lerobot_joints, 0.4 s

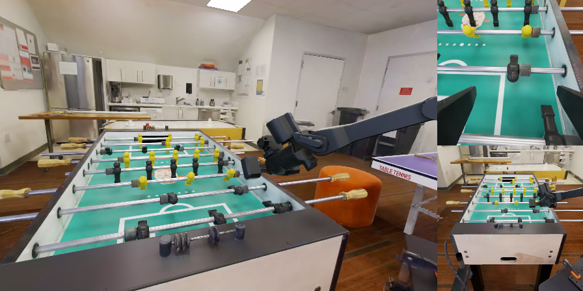R joints 0 127 98 -10 21 19, 600 -65 191, 72 -36 -59, -47 -88 -3, 85. Camera 338 507 431, 58 -78 -25, -79 -61 6
{"j1.pos": -0.4, "j2.pos": 127.1, "j3.pos": 97.7, "j4.pos": -9.9, "j5.pos": 20.8, "j6.pos": 18.6, "grip.pos": 99}

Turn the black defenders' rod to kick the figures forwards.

{"done": true}
